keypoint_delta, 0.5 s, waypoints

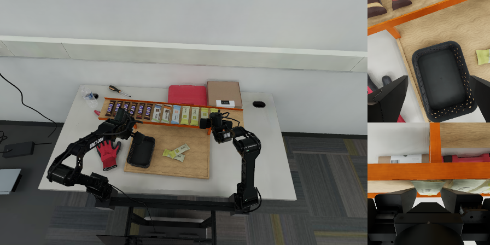R 214 1032 621, 5 61 79, -100 -2 8, 44. L -255 961 482, 18 91 38, 90 0 -43, 64. Camera 1213, 2 86 50, 100 -3 0

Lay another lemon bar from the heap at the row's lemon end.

R500503500515500500486499502 L500500500504500498496500502
